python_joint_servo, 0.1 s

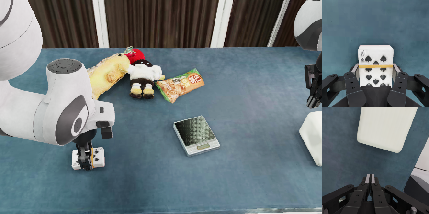R joints -8 -9 -12 -142 -3 133 9, 428 -402 205, 0 0 -100, -95 -32 0, 1. L joints -2 11 -6 -157 5 168 24, 383 188 17, 0 0 -100, -99 -13 0, 54. Camera -108 5 735, 69 -2 -72, -1 -100 2
right.servo_j([-0.133, -0.163, -0.211, -2.484, -0.048, 2.319, 0.150])
right.gripper.move(0.001)
left.servo_j([-0.034, 0.194, -0.103, -2.744, 0.095, 2.933, 0.420])
left.gripper.move(0.054)

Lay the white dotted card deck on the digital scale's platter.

right.gripper.move(0.000)
left.servo_j([-0.026, 0.153, -0.118, -2.751, 0.074, 2.899, 0.434])
left.gripper.move(0.014)
